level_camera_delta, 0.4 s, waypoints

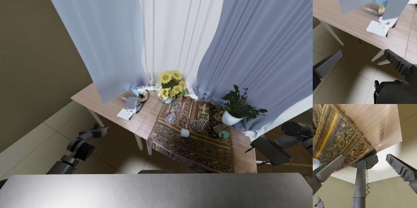R 617 734 189, -28 95 -14, 46 1 -89, 78. L -427 754 409, 0 70 72, 100 -2 3, 78. Base. Camera 919, 0 75 66, 100 0 0

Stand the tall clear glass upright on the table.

R500500501501500500500 L500500500500500500499 B519502520
